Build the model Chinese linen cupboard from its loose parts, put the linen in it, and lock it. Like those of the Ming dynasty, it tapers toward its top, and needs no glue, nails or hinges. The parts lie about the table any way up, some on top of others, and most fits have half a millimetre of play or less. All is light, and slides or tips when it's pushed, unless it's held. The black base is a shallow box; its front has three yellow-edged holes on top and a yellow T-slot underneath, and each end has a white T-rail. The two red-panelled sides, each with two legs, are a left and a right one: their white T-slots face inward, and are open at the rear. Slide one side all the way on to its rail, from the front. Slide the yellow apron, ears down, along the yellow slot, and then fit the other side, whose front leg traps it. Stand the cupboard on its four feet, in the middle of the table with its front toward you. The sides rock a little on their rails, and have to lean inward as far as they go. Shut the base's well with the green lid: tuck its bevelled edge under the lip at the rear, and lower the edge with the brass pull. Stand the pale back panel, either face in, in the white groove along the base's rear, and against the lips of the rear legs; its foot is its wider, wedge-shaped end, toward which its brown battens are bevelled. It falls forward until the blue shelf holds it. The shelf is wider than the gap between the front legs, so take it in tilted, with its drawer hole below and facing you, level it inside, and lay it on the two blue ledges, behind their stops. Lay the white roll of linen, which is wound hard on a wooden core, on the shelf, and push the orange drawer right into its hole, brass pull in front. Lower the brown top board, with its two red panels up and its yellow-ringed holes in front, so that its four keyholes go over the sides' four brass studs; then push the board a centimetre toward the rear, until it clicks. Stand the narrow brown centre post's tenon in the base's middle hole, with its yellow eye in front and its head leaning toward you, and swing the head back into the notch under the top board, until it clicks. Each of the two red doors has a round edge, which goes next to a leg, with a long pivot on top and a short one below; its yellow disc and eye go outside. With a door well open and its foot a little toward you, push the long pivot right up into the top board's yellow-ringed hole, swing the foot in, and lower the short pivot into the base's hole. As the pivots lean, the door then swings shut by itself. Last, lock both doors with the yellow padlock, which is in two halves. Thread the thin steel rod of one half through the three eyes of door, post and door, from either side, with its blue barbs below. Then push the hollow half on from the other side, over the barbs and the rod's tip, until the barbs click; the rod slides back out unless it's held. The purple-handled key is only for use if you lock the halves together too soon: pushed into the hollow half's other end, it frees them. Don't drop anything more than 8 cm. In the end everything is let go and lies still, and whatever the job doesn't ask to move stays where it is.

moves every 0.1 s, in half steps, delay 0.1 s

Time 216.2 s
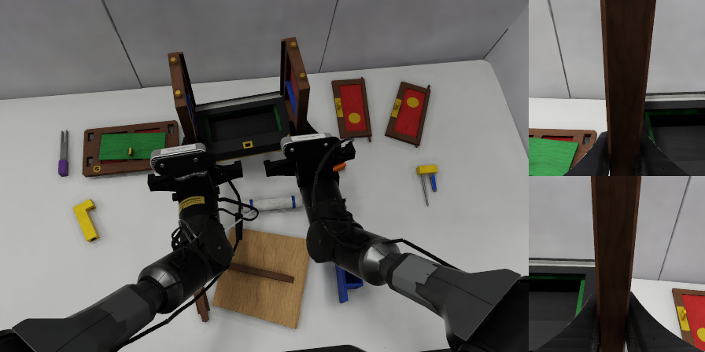C568 R513647333481525595598497520016 L469647326483532593599502517016

R504500504
R502500504
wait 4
R504502500500502500535
R504502502500502500535
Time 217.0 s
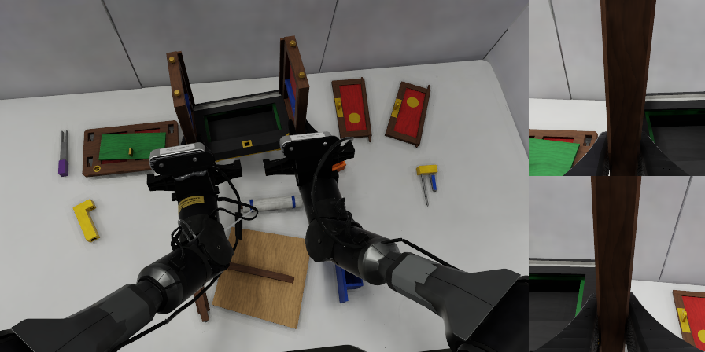C568 R513647334481524595598497520016 L469647326483532593598501517016

R504504500500500498528
R504514496496500498508 L490496505
R503516494 L481492508502492496490
R503516494 L481492508504492496490
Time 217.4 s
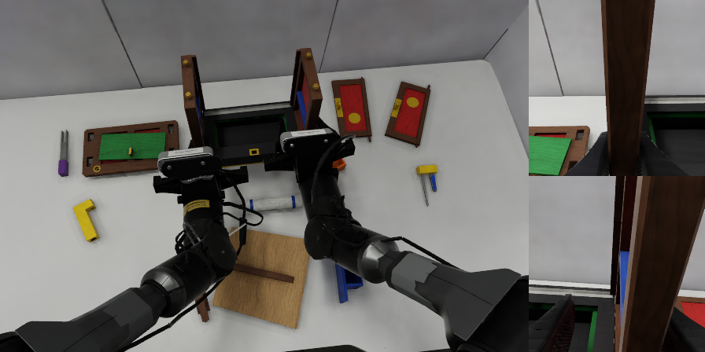C568 R513645335482522596598498519049 L472648325486534593599503514016

R503516494 L483492507504492496490
R502512496 L488492505502494496490
R500508498 L494494503
R500504498 L498496502
